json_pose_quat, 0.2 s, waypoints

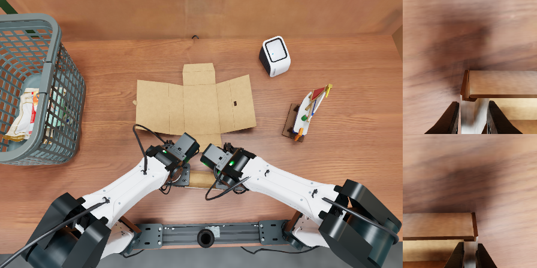R 156 -71 27, 1 -5 -100, -10 -99 5, 9. L 171 107 26, -1 -2 -100, -8 -100 2, 21. Camera 60 30 793, 33 -1 -95, -3 -100 0
{"right": {"position": [0.156, -0.071, 0.027], "rotation": [0.026, 0.999, -0.047, 0.007], "gripper": 0.009}, "left": {"position": [0.171, 0.107, 0.026], "rotation": [0.010, 0.999, -0.039, -0.004], "gripper": 0.021}}

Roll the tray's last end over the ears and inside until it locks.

{"right": {"position": [0.155, -0.071, 0.025], "rotation": [0.020, 0.999, -0.043, 0.005], "gripper": 0.005}, "left": {"position": [0.173, 0.108, 0.026], "rotation": [0.004, 0.999, -0.040, -0.001], "gripper": 0.022}}
